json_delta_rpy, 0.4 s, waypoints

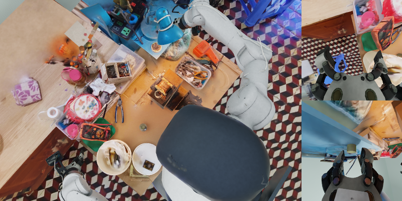R 460 -476 232, 40 30 -86, -58 81 1, 49. L 461 350 246, 56 -14 -82, -27 -96 -2, 121. Camera 206 38 1420, 10 -13 -99, -80 -60 0

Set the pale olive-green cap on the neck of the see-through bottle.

{"right": {"position": {"x": 4.4, "y": 0.8, "z": -8.0}, "rotation": {"roll": -0.3, "pitch": 0.0, "yaw": -0.3}}}
